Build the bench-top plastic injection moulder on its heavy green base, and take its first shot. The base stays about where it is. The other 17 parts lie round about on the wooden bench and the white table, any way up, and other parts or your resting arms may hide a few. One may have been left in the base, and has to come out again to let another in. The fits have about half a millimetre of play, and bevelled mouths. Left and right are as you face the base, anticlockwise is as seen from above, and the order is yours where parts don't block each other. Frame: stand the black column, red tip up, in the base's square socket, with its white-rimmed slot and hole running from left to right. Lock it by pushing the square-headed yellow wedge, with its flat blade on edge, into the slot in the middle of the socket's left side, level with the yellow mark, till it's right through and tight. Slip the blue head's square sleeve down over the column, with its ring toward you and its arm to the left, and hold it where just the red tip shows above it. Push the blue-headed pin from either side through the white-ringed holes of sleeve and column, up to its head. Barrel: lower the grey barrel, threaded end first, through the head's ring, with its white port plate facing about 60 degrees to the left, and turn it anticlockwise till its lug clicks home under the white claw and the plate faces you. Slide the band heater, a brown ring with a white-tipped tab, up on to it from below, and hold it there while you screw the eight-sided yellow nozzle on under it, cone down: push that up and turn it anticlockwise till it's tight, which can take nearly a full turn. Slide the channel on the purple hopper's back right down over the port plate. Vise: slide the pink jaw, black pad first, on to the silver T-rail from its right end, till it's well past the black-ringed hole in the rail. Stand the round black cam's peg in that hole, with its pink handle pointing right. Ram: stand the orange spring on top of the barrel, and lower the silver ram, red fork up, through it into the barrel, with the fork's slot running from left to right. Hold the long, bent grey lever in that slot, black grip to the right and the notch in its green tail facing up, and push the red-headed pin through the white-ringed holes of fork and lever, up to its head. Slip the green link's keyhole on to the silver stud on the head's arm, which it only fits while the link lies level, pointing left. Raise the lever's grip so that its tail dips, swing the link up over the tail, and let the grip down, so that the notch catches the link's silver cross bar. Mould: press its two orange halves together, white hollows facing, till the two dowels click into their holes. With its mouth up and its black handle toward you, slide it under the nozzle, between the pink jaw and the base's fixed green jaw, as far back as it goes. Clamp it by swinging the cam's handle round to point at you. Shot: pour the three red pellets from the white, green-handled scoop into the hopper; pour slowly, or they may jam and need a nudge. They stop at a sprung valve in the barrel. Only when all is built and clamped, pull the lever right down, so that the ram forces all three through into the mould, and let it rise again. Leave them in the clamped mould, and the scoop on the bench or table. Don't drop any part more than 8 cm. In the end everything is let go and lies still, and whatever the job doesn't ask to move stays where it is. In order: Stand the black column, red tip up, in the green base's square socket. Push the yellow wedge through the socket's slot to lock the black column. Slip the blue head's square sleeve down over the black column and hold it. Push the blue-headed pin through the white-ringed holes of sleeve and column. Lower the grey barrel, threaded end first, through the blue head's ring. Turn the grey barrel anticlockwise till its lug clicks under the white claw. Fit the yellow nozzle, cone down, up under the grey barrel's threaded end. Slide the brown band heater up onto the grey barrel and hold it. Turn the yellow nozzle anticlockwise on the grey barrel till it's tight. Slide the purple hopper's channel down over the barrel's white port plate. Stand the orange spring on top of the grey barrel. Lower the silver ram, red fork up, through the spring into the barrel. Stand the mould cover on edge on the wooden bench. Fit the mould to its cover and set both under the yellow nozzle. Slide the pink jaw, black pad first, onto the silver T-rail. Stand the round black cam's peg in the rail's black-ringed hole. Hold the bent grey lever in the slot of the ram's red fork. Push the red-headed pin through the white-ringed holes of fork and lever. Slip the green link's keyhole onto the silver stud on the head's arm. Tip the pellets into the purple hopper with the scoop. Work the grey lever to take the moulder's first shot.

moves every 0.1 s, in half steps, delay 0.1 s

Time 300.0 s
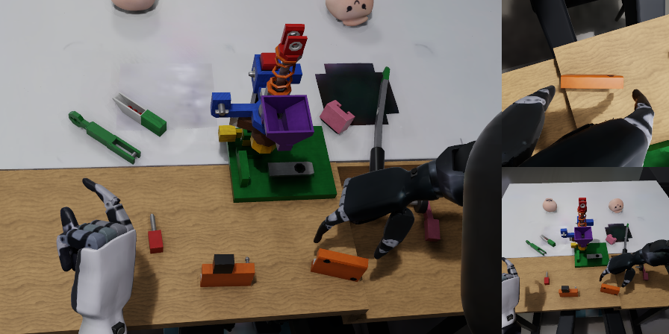C557 R563696339495595468402501518081e643634323 L468656331435495576554427542038e490703235

R496520494
R496518496
R498518496
R498518496
R498516496
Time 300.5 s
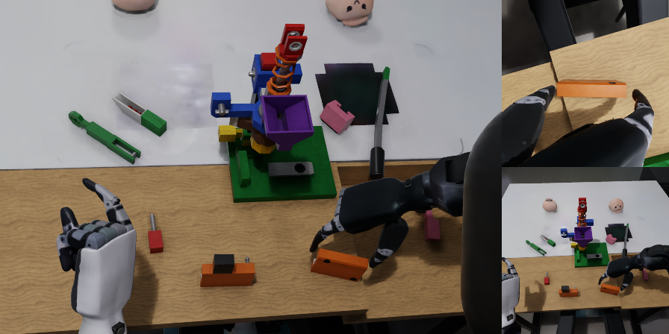C557 R562700337495594467402501518081e642637322 L468656331435495576554427542038e490703235

R498514496
R498508496
R498504498
hold
hold
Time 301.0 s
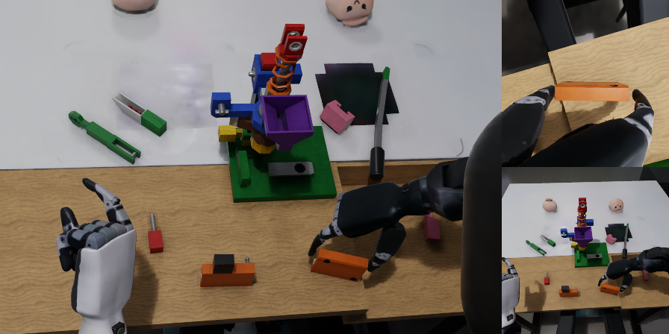C557 R562702337495594467402501518081e642639322 L468656331435495576554427542038e490703235

R500500500500500502460
R500500500500500502460
R500502500500502502460
R500502500500502500460
R502502500500500500460
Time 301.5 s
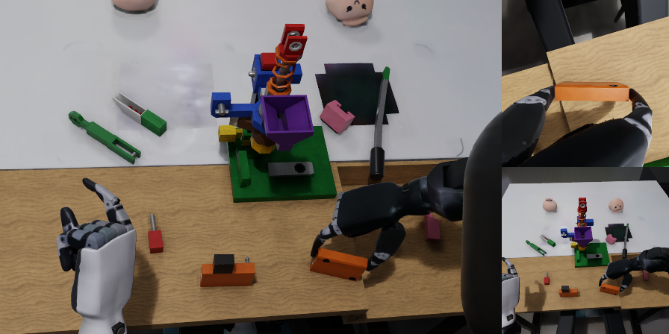C557 R562702337494594467402500518075e642639322 L468656331435495576554427542038e490703235

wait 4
R500474500502500500490
R500448500504498500490
R494450502518492505490
R492460510534488510490
R494478506538486510490
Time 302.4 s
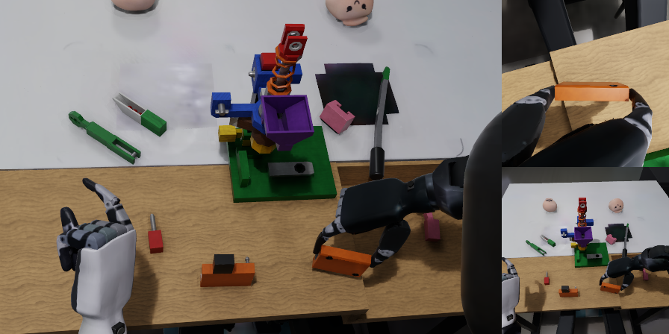C557 R562697337494597475401498515075e643636322 L468656331435495576554427542038e490703235

R492486502534484510490
R492492500532486510490
R492492500534486510490
R492494500534486510490
R492496500534486510490e510500491
